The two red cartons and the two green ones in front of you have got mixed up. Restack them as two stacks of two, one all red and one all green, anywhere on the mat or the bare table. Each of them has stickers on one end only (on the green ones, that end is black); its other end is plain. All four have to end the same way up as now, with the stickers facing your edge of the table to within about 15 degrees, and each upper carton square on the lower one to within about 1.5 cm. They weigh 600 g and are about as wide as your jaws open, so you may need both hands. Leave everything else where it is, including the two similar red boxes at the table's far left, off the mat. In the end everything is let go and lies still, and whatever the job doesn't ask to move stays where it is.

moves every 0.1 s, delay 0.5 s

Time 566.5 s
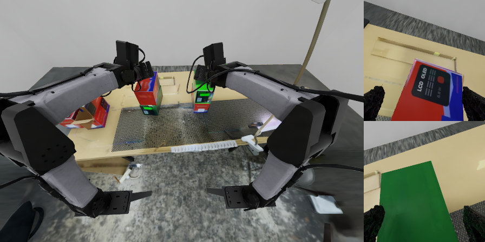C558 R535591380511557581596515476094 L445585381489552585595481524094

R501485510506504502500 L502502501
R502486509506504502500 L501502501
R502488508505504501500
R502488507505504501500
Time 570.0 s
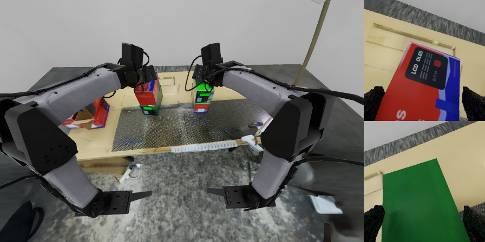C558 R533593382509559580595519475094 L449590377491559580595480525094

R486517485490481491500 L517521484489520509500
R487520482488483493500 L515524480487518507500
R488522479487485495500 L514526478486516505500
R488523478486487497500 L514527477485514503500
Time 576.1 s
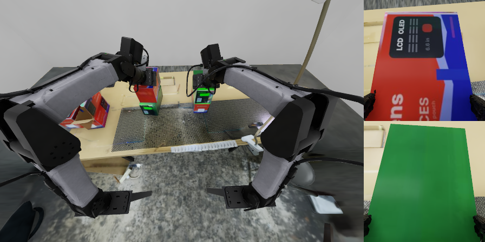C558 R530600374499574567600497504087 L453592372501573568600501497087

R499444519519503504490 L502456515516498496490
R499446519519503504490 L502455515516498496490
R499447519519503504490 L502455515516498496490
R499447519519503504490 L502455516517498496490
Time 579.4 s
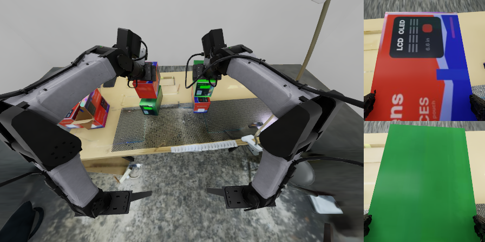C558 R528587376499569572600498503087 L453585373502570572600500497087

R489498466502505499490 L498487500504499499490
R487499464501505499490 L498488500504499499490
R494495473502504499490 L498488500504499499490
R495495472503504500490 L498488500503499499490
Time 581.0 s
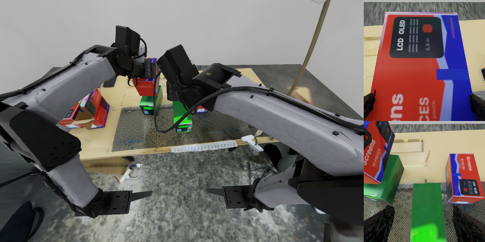C558 R498579337493562578600504507071 L454582375502566575600499498087

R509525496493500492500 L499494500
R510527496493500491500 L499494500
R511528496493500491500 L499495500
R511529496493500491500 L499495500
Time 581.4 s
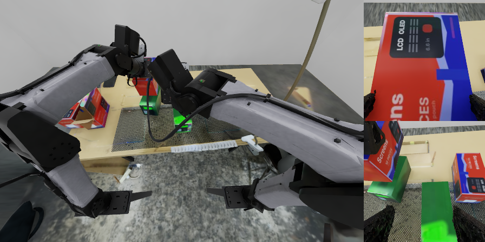C558 R493576335489558580599509507070 L453581375502566575600499498087

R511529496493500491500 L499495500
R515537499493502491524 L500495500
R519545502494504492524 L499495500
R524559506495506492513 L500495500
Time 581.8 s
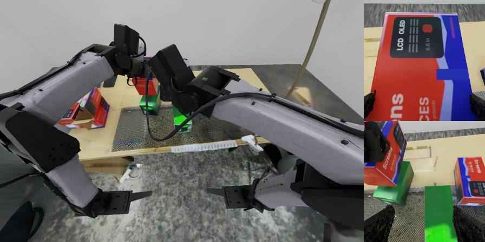C558 R493574335488557582599511507070 L453581375502565576600499498087

R529570508495509491500 L499496500
R530573510496510492500 L500496500
R528570510497510493500 L500497500
R525565509497509493500 L500496500
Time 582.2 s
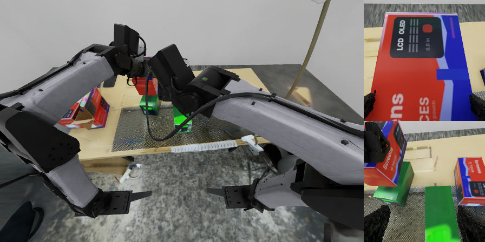C558 R493574336488556582599512507087 L453580375502565576600499498087

R527567509496509493500 L499496500
R527570509496510493500 L499496500
R525567505494508491500 L500497500
R524570504492507490500 L500497500
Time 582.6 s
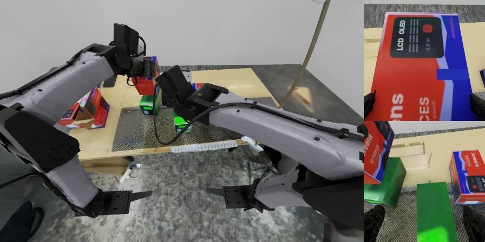C558 R497586338493556583599510501093 L453580375502565576600499498087

R522562501492505490500 L500497500
R523565501492506491500 L500497500
R523568500491506491500 L500497500
R523569499491506491500 L500497500
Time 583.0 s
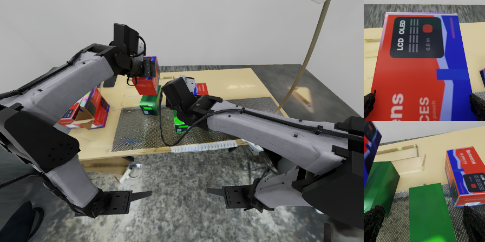C558 R500593342498551586599513495093 L453580375502565576600499498087

R523568498491506491500 L500497500
R523563497491505491500 L500499499
R522560496491505491500
R523560495490504491500
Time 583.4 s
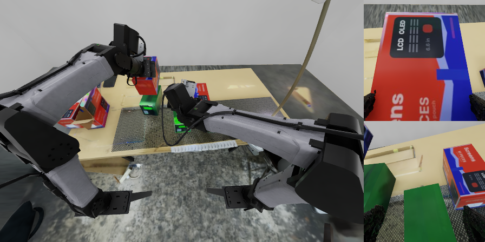C558 R501598344500549587598516491093 L453580375502565576600499498087

R523561494490504490500 L500502500
R524562494489504490500 L500503500
R523561493489504489500 L500504500
R523558492489504489500 L500504500
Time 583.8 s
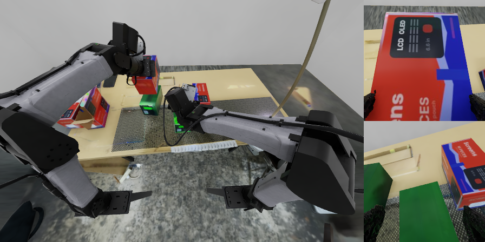C558 R502603346502548588598518488093 L453579375503564577600498498087

R523556490489503488500 L500504500
R523555489488503488500 L500504500
R523555489488502487500 L500504499
R523555489488502487500 L501504499
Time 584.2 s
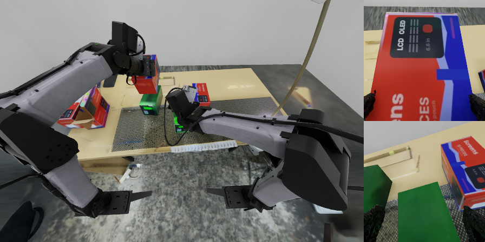C558 R502605348502546589597521487093 L453578375503563577600498498087

R523555489488502487500 L500504499
R523555489487502487500 L500504499
R523556489487502487500 L500504500
R523556489487502487500 L501504499
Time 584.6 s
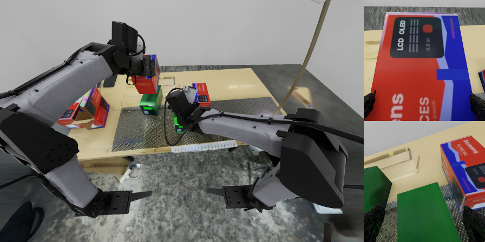C558 R502606348502546589596522486093 L453578375503563577600498498087

R523556489487502487500 L500504499
R523555489487502487500 L500504499
R523556489487502487500 L500504499
R521550489488502488500 L500504499
R518542489490501489500 L500504499
R518539489490501490500 L500504499
R518539489490501490500 L501504499
R518538489490501490500 L500504499
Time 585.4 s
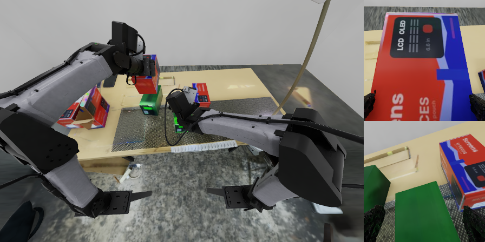C558 R503608348503547588597521485093 L453578375503563577600498498087

R518538489490501490500 L500504499
R518539489490501490500 L500504500
R518539489490501490500 L501504499
R518539489490501490500 L501504499
R518539489490501490500 L500504499
R518539489490501490500 L500504499
R515534490491501491500 L500504499
R510523493494500493500 L500504499
R505510495497500496500 L500504499
R502504497 L500503499
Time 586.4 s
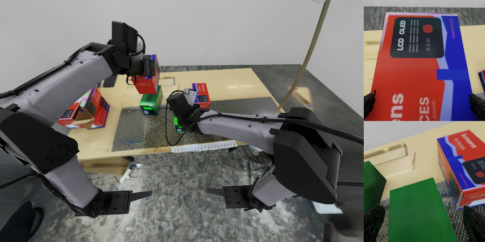C558 R504610348505548588597519484093 L453578375503563577600498498087

R502503498 L501502500
R502503498 L500501500
R502503498
R493503494498498502500
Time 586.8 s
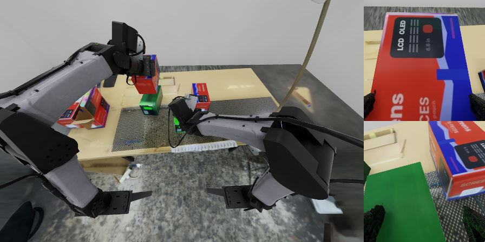C558 R507618346509553584598511483093 L453578375503563577600498498087

R485504491498497506500
R477505489497493507500
R472506487495489507500
R467505488495484505500
R465503489496481503500
R470501491497480499500
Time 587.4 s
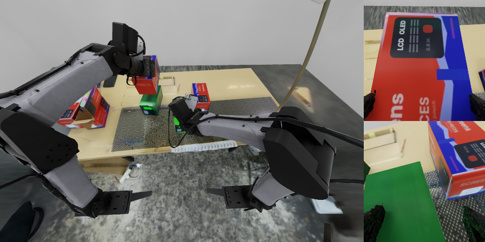C558 R508619346509553584598512482093 L453579375503564577600498498087

R473502491498479494500
R476502491498479491500
R477502490499479489500
R481509486495479488500
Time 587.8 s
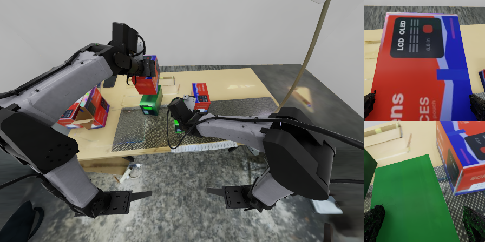C558 R504620344502556583598515487093 L453579375503564577600498498087

R484516481491480488500
R486521477488482490500
R487524474486483491500
R488526473485484492500
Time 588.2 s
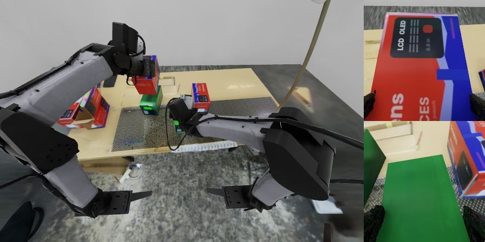C558 R501619345497556583599510497093 L453579375503564577600498498087

R490522476487487494500
R490516480490489496500
R493512484492493498500
R496511486493495498500
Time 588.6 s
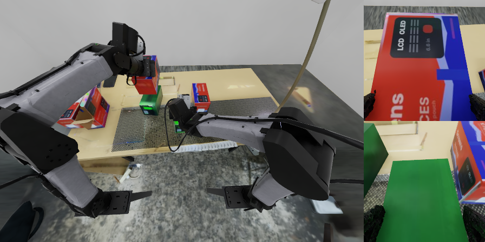C558 R500620344494557582600502506094 L453579375503564577600498498087

R499509488494498499500
R498509488494497499500
R498509488494497499500
R497508488495497499500
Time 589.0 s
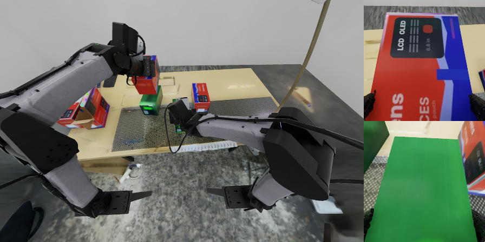C558 R500624341493564577599498512094 L453579375503564577600498498087

R498508489495497499500
R497508489495497499500
R497508489495497499500
R497508489495497499500
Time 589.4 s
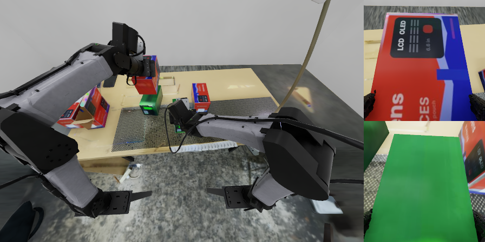C558 R500624341493564576599498512094 L453579375503564577600498498087

R497508489495497499500
R497508489495497499500
R497507490496497499500
R497506491496497499500
R497505492497497499500
R497505492497497499500
R497504492497497499500
R497504493497498499500
R497504493497498500500
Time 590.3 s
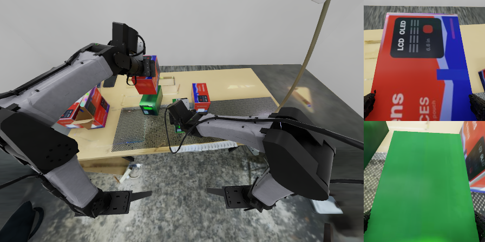C558 R500625340492565575599498512094 L454579375503564577600498498087

R497503493498498500500
R497503493498498500500
R497503494498498500500
R497503494498498500500
R497503494498498500500
R497503494498498500500
R497503494498498500500
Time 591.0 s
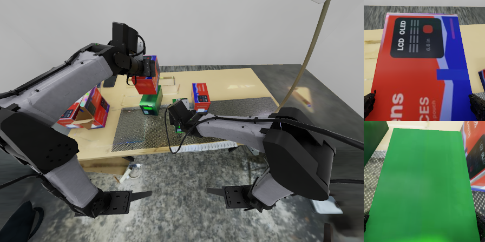C558 R500625340493566575599497512094 L454579375503564577600498498087

R497503494498498500500
R497503495
R498493501502500501476
R498484508505501503476
R495473513508502506481
R491463517511503508484
R490459518512503509484
R488453520513503510484
R488452519512503509490
R487450519511502509490
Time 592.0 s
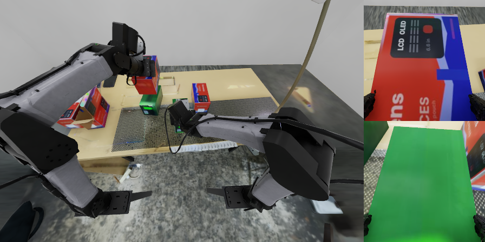C558 R500626339493566574599497512088 L454579375503564577600498498087

R487451519512502509490
R487451520512502509490
R487451520513502509490
R487451521513502509490
R487452521514502509490
R487452521514502509490
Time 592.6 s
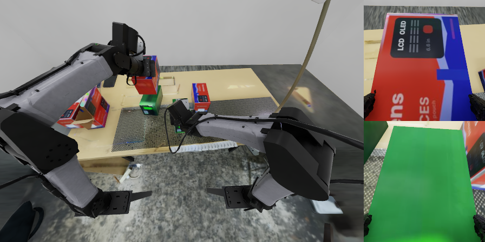C558 R500625339493567574599497512087 L454579375503564577600498498087

R487452521514502509490
R487451521514502509490
R487452521514502509490
R487452521514502509490
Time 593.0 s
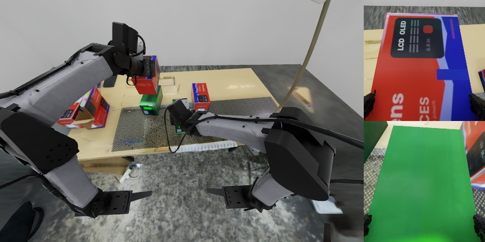C558 R500625339493568573599497512087 L454579375503564577600498498087

R487451521514502509490
R487451521514502509490
R487451521514502509490
R487452521514502509490
R487452521514502509490
R487452521514502510490
R487453521514502510490
R487453521514502510490
R485447523514502510490
R484441525515502510490
R483436526515502510490
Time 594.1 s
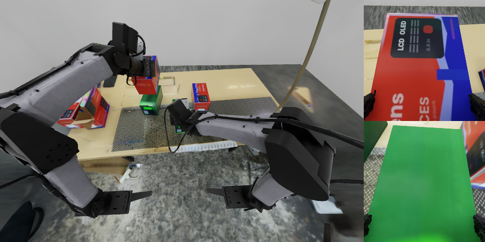C558 R500625339494568573599496512087 L454579375503564577600498498087

R482432529516503511490
R483434530518503512490
R484438530518504512490
R487444528518504512490
R487444527518504512490
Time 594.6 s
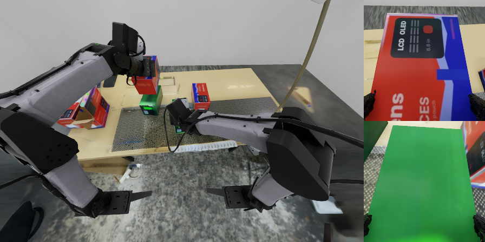C558 R500625338494570571599496513087 L454579375503564577600498498087

R486444528518504512490
R486444528519504512490
R486443528519504512490
R486443529519504512490
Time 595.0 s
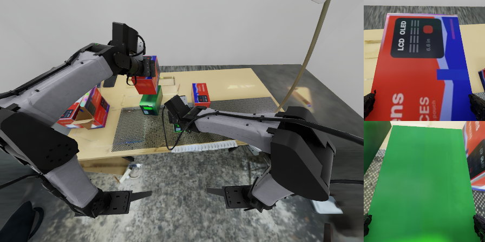C558 R498622339494571571599496513087 L454579375503564577600498498087

R486443529519504512490
R486443529519504512490
R487443529519504513490
R487443529519504513490
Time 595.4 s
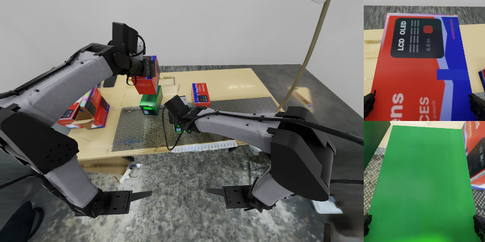C558 R499622338494571570599495513087 L454579375503564577600498498087

R487445528518504512490
R489447527518504512490
R489448527518504512490
R489449526518504511490
R490449526517504511490
R490449526517504511490
R490450526517504511490
